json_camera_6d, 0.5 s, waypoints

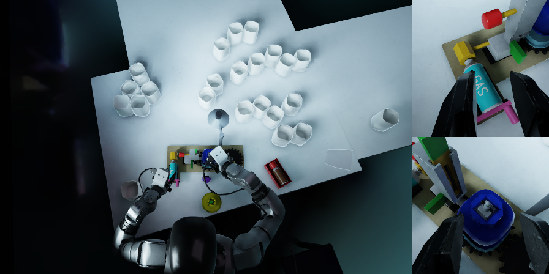R 32 79 1062, -49 -33 81, 75 -63 19, 49. L -144 145 1051, 36 -53 77, 90 41 -14, 31. Camera 1150, 0 -33 -94
{"right": {"position": [0.032, 0.079, 1.062], "rotation": [-0.444, -0.702, -0.557, 0.752, -0.630, 0.195], "gripper": 0.049}, "left": {"position": [-0.144, 0.145, 1.051], "rotation": [0.236, -0.744, -0.625, 0.903, 0.406, -0.143], "gripper": 0.031}}

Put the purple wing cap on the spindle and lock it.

{"right": {"position": [0.033, 0.120, 1.043], "rotation": [-0.615, -0.559, -0.556, 0.515, -0.819, 0.252], "gripper": 0.030}, "left": {"position": [-0.146, 0.144, 1.048], "rotation": [0.232, -0.743, -0.628, 0.903, 0.404, -0.144], "gripper": 0.030}}
